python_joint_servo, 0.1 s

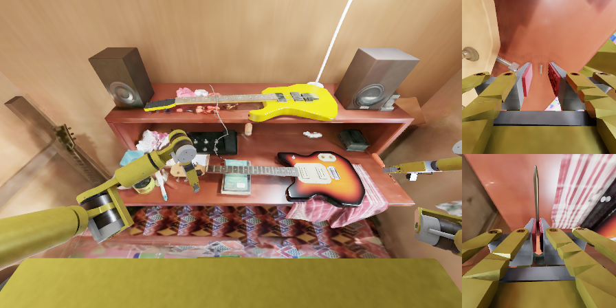R joints -66 54 -71 65 37 -75 -30, 542 -822 76, 50 0 -87, 1 100 0, 4. L joints -125 -93 148 -80 -28 102 0, 467 185 30, 0 0 -100, -86 -51 0, 27. Torso joints 360. Base. Head 0 49. Camera 62 0 754, 66 0 -75, 0 -100 0
right.servo_j([-1.149, 0.937, -1.246, 1.139, 0.652, -1.315, -0.516])
right.gripper.move(0.004)
left.servo_j([-2.190, -1.625, 2.581, -1.402, -0.496, 1.775, -0.003])
left.gripper.move(0.027)
torso.move(0.360)
base.move(0.000, 0.000, 0.000)
head.move(0.001, 0.850)

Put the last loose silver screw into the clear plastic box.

right.gripper.move(0.000)
left.servo_j([-2.181, -1.626, 2.585, -1.384, -0.488, 1.753, 0.003])
head.move(0.000, 0.849)
